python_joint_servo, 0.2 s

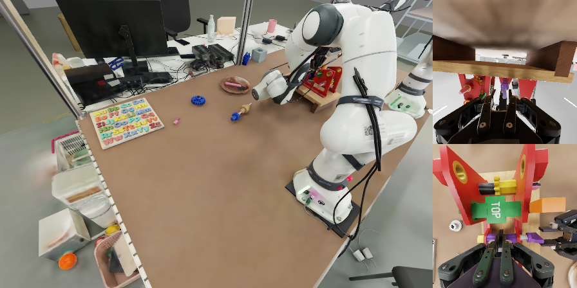R joints 5 25 42 -107 -19 123 -116, 440 -95 149, -7 -2 -100, 13 99 -3, 12. L joints -27 44 2 -112 -108 95 -28, 456 18 128, -12 -99 3, 99 -13 -9, 35. Camera 4 1086 669, 47 -45 -76, -62 -78 7
right.servo_j([0.084, 0.440, 0.736, -1.859, -0.329, 2.143, -2.018])
right.gripper.move(0.012)
left.servo_j([-0.476, 0.761, 0.029, -1.962, -1.883, 1.658, -0.489])
left.gripper.move(0.035)

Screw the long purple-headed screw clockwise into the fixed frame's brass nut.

right.gripper.move(0.000)
left.servo_j([-0.493, 0.767, 0.032, -1.941, -1.883, 1.697, -0.506])
